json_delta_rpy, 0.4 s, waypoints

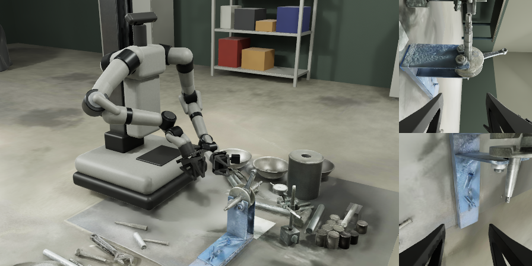R 466 -206 266, 52 -7 -85, 84 -11 53, 45. L 464 38 193, 82 -57 -4, 4 -1 100, 45. Base. Camera 1205 -1372 947, -50 79 -34, 85 53 0

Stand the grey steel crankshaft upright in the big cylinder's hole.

{"right": {"position": {"x": -0.1, "y": -0.3, "z": -0.7}, "rotation": {"roll": 0.1, "pitch": 0.0, "yaw": 0.0}}, "left": {"position": {"x": 0.1, "y": -0.4, "z": 0.6}, "rotation": {"roll": 0.6, "pitch": -0.2, "yaw": 0.0}}, "base": {"forward": 19.2, "left": -6.4, "turn_left": 0.2}}
